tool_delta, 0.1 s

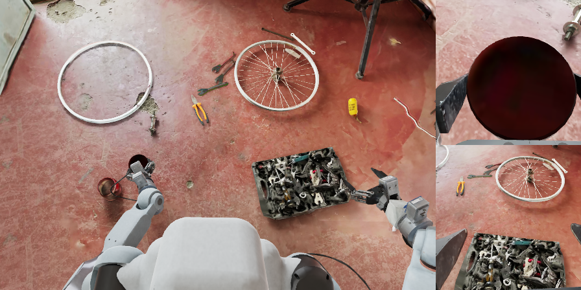R 460 907 229, -27 58 77, 93 -3 36, 101. L -368 1312 380, -39 61 69, 86 -3 51, 94. Camera 1440, 1 94 34, 100 -1 0

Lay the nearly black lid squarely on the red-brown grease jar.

L505363496532501478459
